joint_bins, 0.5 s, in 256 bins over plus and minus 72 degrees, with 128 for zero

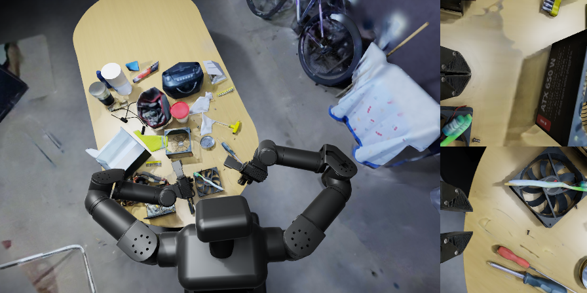R joints -80 -50 88 -125 -131 71 -53, 285 -114 131, 6 13 -99, 88 -48 -1, 29. L joints -81 53 -135 -136 122 -33 70, 303 193 18, 34 11 -93, 33 -95 0, 5. Camera 71 -3 1251, 32 0 -95, -3 -100 -1

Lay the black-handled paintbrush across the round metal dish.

128 128 128 128 128 128 128 70 115 134 134 114 137 133 139 0
